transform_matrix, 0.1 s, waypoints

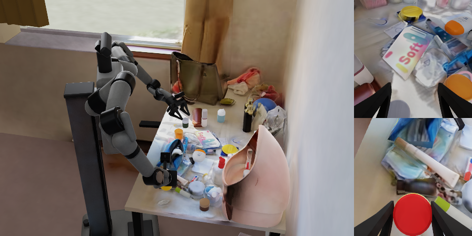R 215 -272 96, 11 70 -70, 99 -16 0, 43. L 373 214 93, 56 -68 -46, -77 -64 0, 56. Camera 97 -1530 1287, 11 82 -56, 99 -13 0
right matrix: 0.109 0.987 0.114 0.215 0.693 -0.158 0.703 -0.272 0.712 0.002 -0.702 0.096; gripper: 0.043
left matrix: 0.298 -0.770 0.564 0.373 -0.355 -0.638 -0.684 0.214 0.886 0.003 -0.464 0.093; gripper: 0.056

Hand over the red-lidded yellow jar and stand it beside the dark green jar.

right matrix: 0.111 0.987 0.120 0.227 0.694 -0.163 0.701 -0.258 0.712 0.006 -0.703 0.127; gripper: 0.032
left matrix: 0.271 -0.807 0.524 0.376 -0.362 -0.590 -0.722 0.195 0.892 0.006 -0.452 0.101; gripper: 0.057
